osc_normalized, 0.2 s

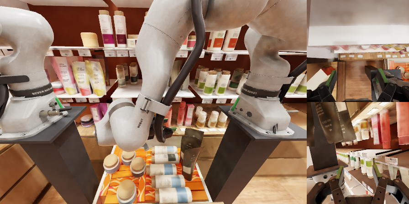R 14 -107 487, 47 -84 -27, 88 46 9, 68. L 137 683 956, 49 -1 -87, 1 -100 2, 91. Camera -427 -3 851, 89 -3 -46, -2 -100 1

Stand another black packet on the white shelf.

[-0.090, -0.009, -0.090, 0.003, 0.009, -0.017, -0.50, 0.000, 0.000, 0.000, 0.000, 0.000, 0.000, -1.00]
